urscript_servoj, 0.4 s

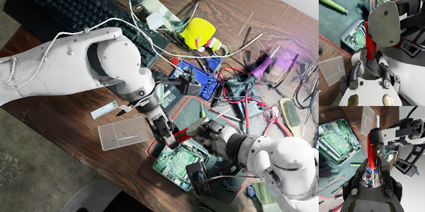R joints -21 -49 6 -96 -117 -36 -28, 371 18 133, -5 77 -64, 36 61 70, 24. L joints 43 -49 -34 -93 -15 3 -71, 324 52 132, -26 -72 -64, -33 -56 76, 25. Camera 221 20 894, 20 13 -97, 54 -84 0
servoj([-0.3653, -0.8496, 0.0978, -1.6841, -2.0421, -0.6266, -0.4818]) # right
rq_move(205) # right
servoj([0.7530, -0.8624, -0.5924, -1.6244, -0.2578, 0.0492, -1.2408]) # left
rq_move(201) # left

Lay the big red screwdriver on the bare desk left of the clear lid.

servoj([-0.3653, -0.8496, 0.0978, -1.6839, -2.0421, -0.6263, -0.4806]) # right
rq_move(163) # right
servoj([0.7507, -0.8646, -0.5919, -1.6203, -0.2580, 0.0479, -1.2422]) # left
rq_move(255) # left
